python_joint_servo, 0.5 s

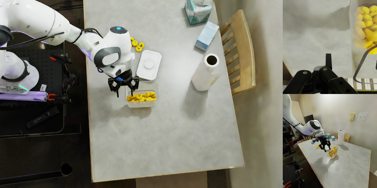R joints -4 14 -5 -130 -48 136 119, 514 -174 142, -2 -54 -84, 100 -2 -1, 62. Camera 561 -501 1379, 2 25 -97, 99 -10 0
arm.servo_j([-0.073, 0.250, -0.079, -2.267, -0.846, 2.376, 2.069])
arm.gripper.move(0.062)

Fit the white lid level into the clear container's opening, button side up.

arm.servo_j([-0.073, 0.174, -0.013, -2.217, -0.646, 2.370, 1.631])
